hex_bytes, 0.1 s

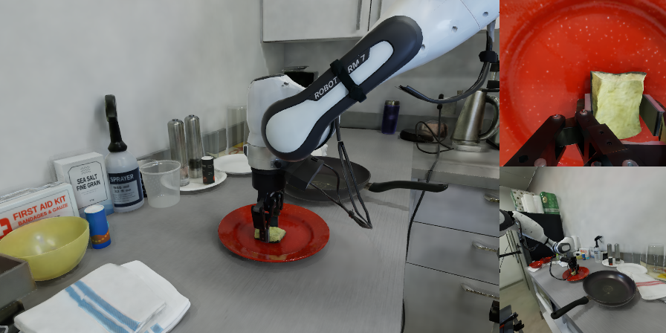R 38 368 596, 1 100 0, -45 0 -90, 47. Camera 387, -1 33 94, 100 2 0

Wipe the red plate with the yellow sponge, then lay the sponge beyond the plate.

8068737ED800800800E92
